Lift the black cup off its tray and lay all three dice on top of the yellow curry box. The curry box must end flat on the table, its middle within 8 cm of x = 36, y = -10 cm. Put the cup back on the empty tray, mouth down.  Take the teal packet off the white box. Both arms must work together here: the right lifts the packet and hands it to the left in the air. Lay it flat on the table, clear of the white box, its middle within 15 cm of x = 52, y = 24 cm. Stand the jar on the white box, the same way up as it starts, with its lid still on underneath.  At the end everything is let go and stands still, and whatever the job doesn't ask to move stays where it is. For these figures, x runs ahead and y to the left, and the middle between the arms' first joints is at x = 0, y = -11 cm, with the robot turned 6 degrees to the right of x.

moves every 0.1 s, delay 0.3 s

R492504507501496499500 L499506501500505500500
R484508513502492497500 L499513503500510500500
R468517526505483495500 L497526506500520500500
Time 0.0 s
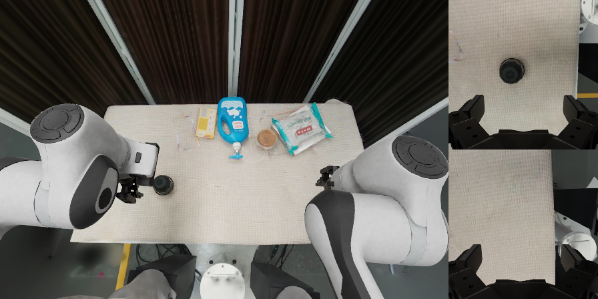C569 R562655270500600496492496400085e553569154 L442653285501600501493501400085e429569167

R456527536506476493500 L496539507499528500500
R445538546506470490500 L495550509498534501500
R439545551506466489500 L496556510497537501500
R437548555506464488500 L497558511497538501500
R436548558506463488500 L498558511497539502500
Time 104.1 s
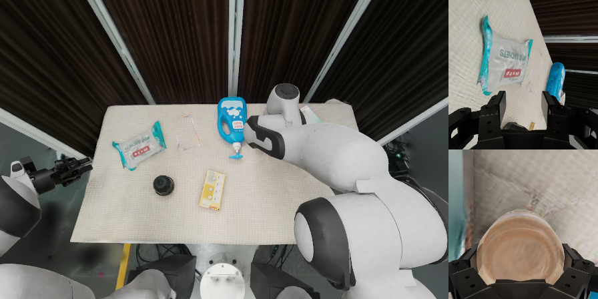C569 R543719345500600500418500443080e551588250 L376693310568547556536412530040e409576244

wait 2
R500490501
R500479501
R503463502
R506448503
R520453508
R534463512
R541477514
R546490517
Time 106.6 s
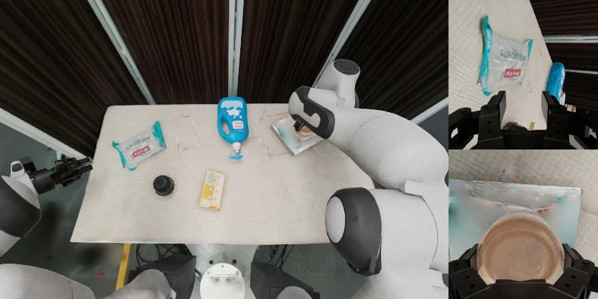C569 R581705355500600500417500445080e564588250 L376693310568547556536412530040e409576244

R503510512
R503510513502497500490
R503510514502497500490
R503509514502497500490
R503507514502497500490
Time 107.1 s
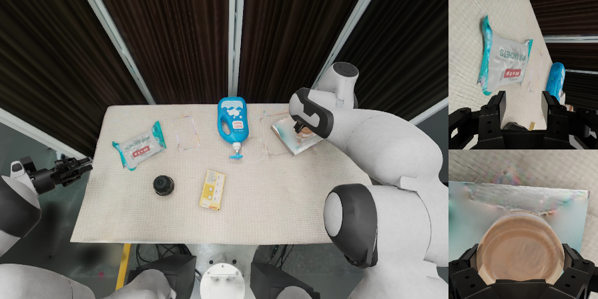C569 R582709355500600498417499445080e564591252 L376693310568547556536412530040e409576244

R503504514503497500490
R503502514503498500490
R503501514503498500490
R503501513502498500490
R503501513502497500490
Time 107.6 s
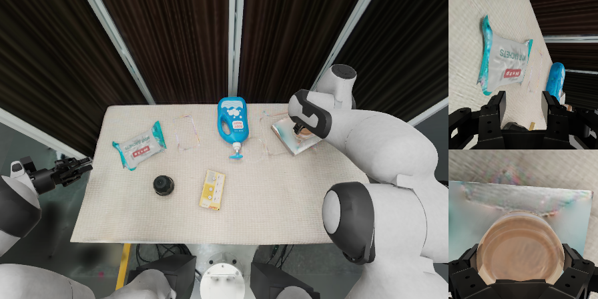C569 R582712355500600498417499444080e564592253 L376693310568547556536412530040e409576244

R503501513502497500490
R503501512502497500490
R503502512502498500490
R503502512502498500490
R503502512502498500490
R503502512502497500490
R503502512502497500490
R503502511
R503502510
R503501509
R503501508
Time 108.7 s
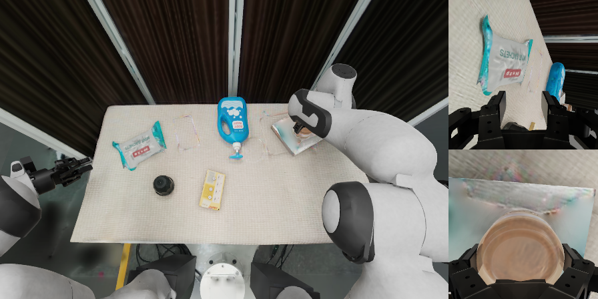C569 R582711356500600498417499444080e564592253 L376693310568547556536412530040e409576244

R502501506
R502501506
R502501505
R502500505
R502500505
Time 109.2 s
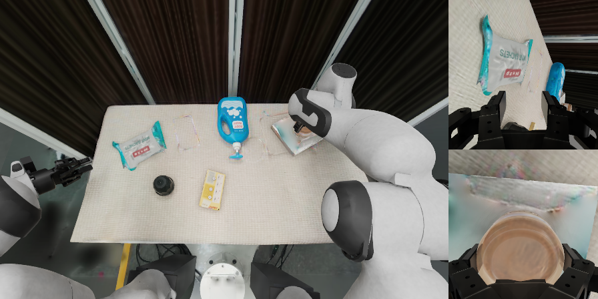C569 R583712357500600499418499443080e565593254 L376693310568547556536412530040e409576244

R502500505
R502500505
R502500505
R501501505
R501501503
R500501502
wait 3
R500500500500500500514
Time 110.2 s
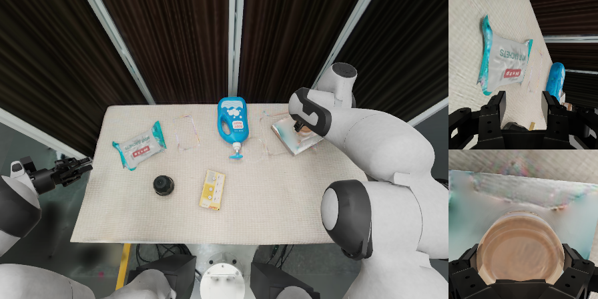C569 R583712358500600500418499442080e565593254 L376693310568547556536412530040e409576244

R500500500500500500505
R500500500500500499505
hold
hold
R500502498
R499503498
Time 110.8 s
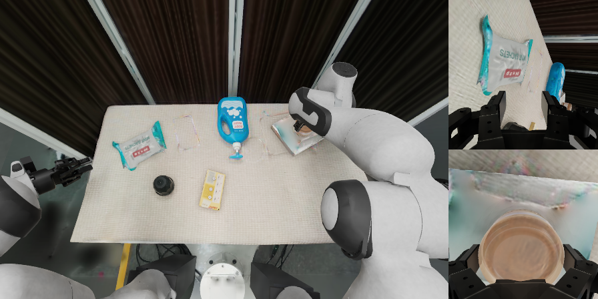C569 R583711359500600500418500442085e565593254 L376693310568547556536412530040e409576244

R499503498
R500503498
R500503498
R499502498
R502501494
R505500491
R507498487
R509497484
R511494480
R512492478
R513482473
R514473469
R516458464
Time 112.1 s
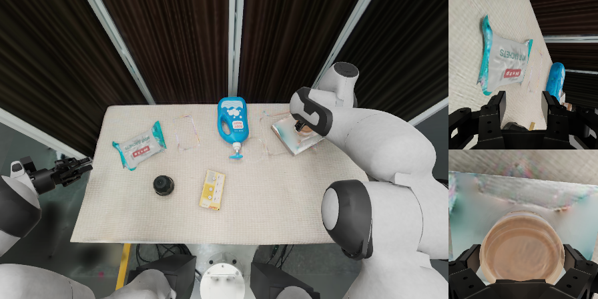C569 R585711358500600500418500442085e565593254 L376693310568547556536412530040e409576244

R517447459
R517441454
R515440451
R510451454
R506462459
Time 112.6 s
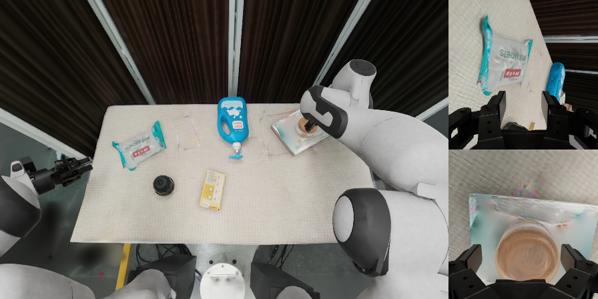C569 R592701353501600502418502443085e566586248 L376693310568547556536412530040e409576244

R501480467
R498493474
R497501479497500500500
R497504481497500500500
R497502483
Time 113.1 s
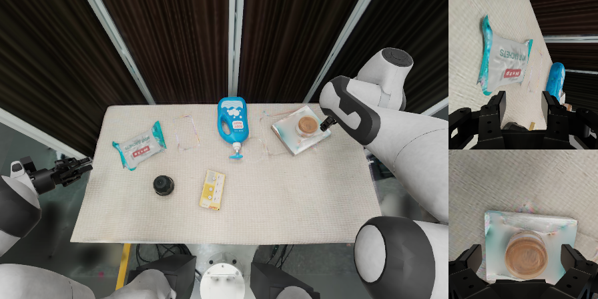C569 R597684345500600502418502443085e566576237 L376693310568547556536412530040e409576244

R498501484
R498500485
R498500485
R498500485
R498500485
R498500485
R498500485
R499498488
R499497492
